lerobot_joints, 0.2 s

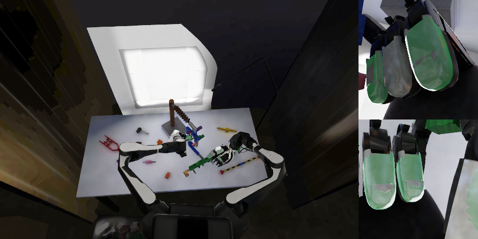R joints -32 -62 83 40 -66 1, 327 -122 124, 16 98 -8, 14 6 99, 27, tips 45 103 74, 49 50 78, 24 79 11, 36 79 -5, 51 78 -21. L joints 15 -83 56 56 80 -90, 461 1 134, 53 -73 -43, 50 68 -54, 20, tips 21 -98 66, 22 -49 70, 16 -78 7, 32 -76 -5, 50 -74 -17. Camera -192 45 1306, 56 2 -83, 3 -100 0
{"right_j1.pos": -32.4, "right_j2.pos": -62.2, "right_j3.pos": 83.1, "right_j4.pos": 40.0, "right_j5.pos": -65.9, "right_j6.pos": 1.4, "right_grip.pos": 28, "right_thumb_x.pos": 44.6, "right_thumb_y.pos": 102.9, "right_thumb_z.pos": 73.5, "right_index_x.pos": 49.3, "right_index_y.pos": 49.7, "right_index_z.pos": 78.4, "right_middle_x.pos": 24.3, "right_middle_y.pos": 78.9, "right_middle_z.pos": 10.7, "right_ring_x.pos": 36.1, "right_ring_y.pos": 79.1, "right_ring_z.pos": -5.5, "right_little_x.pos": 50.8, "right_little_y.pos": 77.7, "right_little_z.pos": -20.7, "left_j1.pos": 15.4, "left_j2.pos": -83.1, "left_j3.pos": 56.4, "left_j4.pos": 56.0, "left_j5.pos": 79.8, "left_j6.pos": -90.1, "left_grip.pos": 21, "left_thumb_x.pos": 21.2, "left_thumb_y.pos": -97.9, "left_thumb_z.pos": 66.4, "left_index_x.pos": 21.8, "left_index_y.pos": -49.5, "left_index_z.pos": 69.7, "left_middle_x.pos": 15.9, "left_middle_y.pos": -77.6, "left_middle_z.pos": 7.0, "left_ring_x.pos": 32.4, "left_ring_y.pos": -76.4, "left_ring_z.pos": -5.2, "left_little_x.pos": 49.6, "left_little_y.pos": -74.3, "left_little_z.pos": -17.5}

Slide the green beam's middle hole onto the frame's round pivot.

{"right_j1.pos": -32.4, "right_j2.pos": -62.2, "right_j3.pos": 83.1, "right_j4.pos": 40.0, "right_j5.pos": -65.9, "right_j6.pos": 1.4, "right_grip.pos": 7, "right_thumb_x.pos": 44.6, "right_thumb_y.pos": 103.1, "right_thumb_z.pos": 73.6, "right_index_x.pos": 49.3, "right_index_y.pos": 49.6, "right_index_z.pos": 78.5, "right_middle_x.pos": 24.3, "right_middle_y.pos": 78.9, "right_middle_z.pos": 10.7, "right_ring_x.pos": 36.1, "right_ring_y.pos": 79.1, "right_ring_z.pos": -5.4, "right_little_x.pos": 50.8, "right_little_y.pos": 77.7, "right_little_z.pos": -20.7, "left_j1.pos": 16.0, "left_j2.pos": -80.5, "left_j3.pos": 54.7, "left_j4.pos": 56.8, "left_j5.pos": 77.5, "left_j6.pos": -89.2, "left_grip.pos": 5, "left_thumb_x.pos": 21.2, "left_thumb_y.pos": -98.8, "left_thumb_z.pos": 66.7, "left_index_x.pos": 21.8, "left_index_y.pos": -49.4, "left_index_z.pos": 69.7, "left_middle_x.pos": 15.9, "left_middle_y.pos": -77.6, "left_middle_z.pos": 7.0, "left_ring_x.pos": 32.4, "left_ring_y.pos": -76.4, "left_ring_z.pos": -5.2, "left_little_x.pos": 49.6, "left_little_y.pos": -74.3, "left_little_z.pos": -17.5}
